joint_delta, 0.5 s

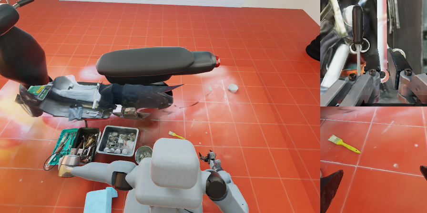R joints -120 49 42 113 33 -2 -8, 303 -334 233, 78 22 -58, 27 -96 0, 101. L joints 48 -13 60 -41 -96 -4 36, 205 762 102, 35 1 -94, 5 -100 1, 12. Camera -81 41 1512, 54 4 -84, 7 -100 1

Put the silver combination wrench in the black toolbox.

L505468501545497497512488
